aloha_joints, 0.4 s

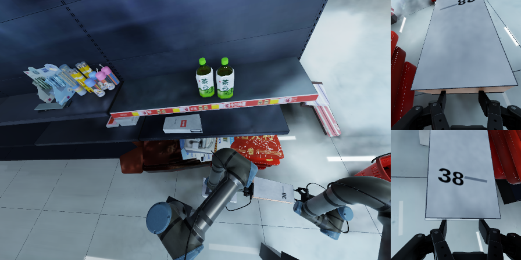R joints -102 -177 -108 21 123 -115, 444 -384 216, 21 54 -82, 92 16 35, 61. L joints -111 -185 -105 51 69 57, 387 -89 213, 30 -52 -80, -95 -17 -25, 61. Camera 121 39 1493, 42 35 -84, 38 -90 -19
[-1.940, -3.227, -1.835, 0.883, 1.209, 0.998, 0.69, -1.781, -3.086, -1.881, 0.370, 2.151, -2.014, 0.70]

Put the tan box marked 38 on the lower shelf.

[-1.900, -3.087, -1.976, 0.893, 1.176, 1.015, 0.68, -1.749, -2.926, -1.974, 0.289, 2.158, -2.007, 0.69]
